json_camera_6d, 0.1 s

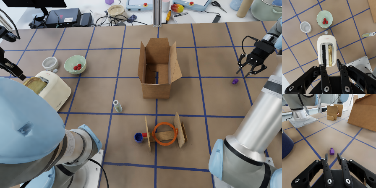R 545 -106 856, -52 79 34, -67 -62 42, 40. L -506 -76 655, 8 49 87, 88 37 -29, 41. Camera 775, -8 -49 -87
{"right": {"position": [0.545, -0.106, 0.856], "rotation": [-0.536, 0.010, -0.844, -0.668, -0.617, 0.417], "gripper": 0.040}, "left": {"position": [-0.506, -0.076, 0.655], "rotation": [0.462, -0.789, 0.405, 0.884, 0.370, -0.286], "gripper": 0.041}}

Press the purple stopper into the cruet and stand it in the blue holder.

{"right": {"position": [0.535, -0.091, 0.860], "rotation": [-0.542, 0.016, -0.840, -0.662, -0.624, 0.415], "gripper": 0.040}, "left": {"position": [-0.506, -0.076, 0.655], "rotation": [0.462, -0.789, 0.405, 0.884, 0.371, -0.286], "gripper": 0.041}}
